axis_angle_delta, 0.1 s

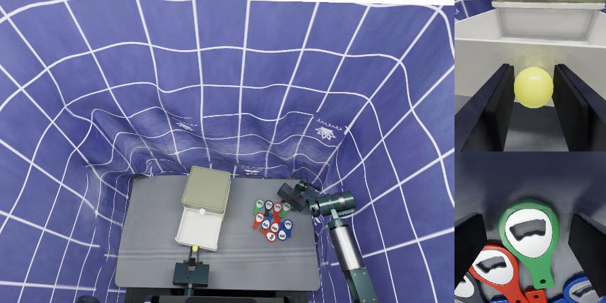R 532 -347 24, 0 0 -100, -66 -75 0, 61. L 272 135 108, 97 -3 -24, -3 -100 -1, 26. Camera 74 -3 1414, 49 0 -87, 2 -100 1

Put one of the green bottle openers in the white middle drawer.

right position: 0.0 0.0 -0.8; rotation: 0.10 -0.03 -0.99 0.5; gripper: 6.1
left position: 0.0 0.0 0.0; gripper: 0.0
